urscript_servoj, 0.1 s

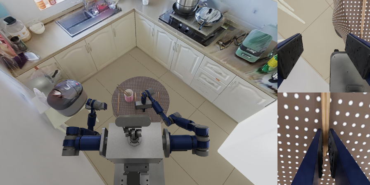R joints -58 108 64 -58 -1 95 25, 412 -54 13, 0 0 -100, 10 -99 0, 6. L joints -99 -97 119 -134 12 131 -21, 373 332 151, 26 0 -97, 1 -100 0, 60. Camera -181 -37 1381, 50 2 -86, 0 -100 -2
servoj([-1.0082, 1.8887, 1.1247, -1.0080, -0.0111, 1.6512, 0.4429]) # right
rq_move(237) # right
servoj([-1.7244, -1.6860, 2.0747, -2.3371, 0.2069, 2.2878, -0.3681]) # left
rq_move(78) # left

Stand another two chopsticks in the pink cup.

servoj([-1.0046, 1.8868, 1.1263, -1.0533, -0.0073, 1.7000, 0.4471]) # right
rq_move(255) # right
servoj([-1.7167, -1.6876, 2.0792, -2.3383, 0.2077, 2.2803, -0.3683]) # left
rq_move(77) # left
